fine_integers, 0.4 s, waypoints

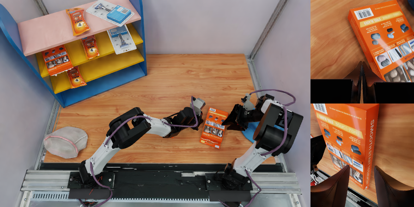R 266 -336 39, 28 56 -78, -26 -74 -62, 41. L 300 -217 19, 52 -75 -41, -69 -65 31, 0. Camera -159 0 965, 51 2 -86, 1 -100 -2
26649,-33643,3871,-24423,4549,-2481,4066,29966,-21695,1878,20896,-6610,11236,0

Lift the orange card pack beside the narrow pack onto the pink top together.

27225,-31230,3559,-24426,4714,-2436,4015,29441,-23621,1963,20751,-6548,11347,0
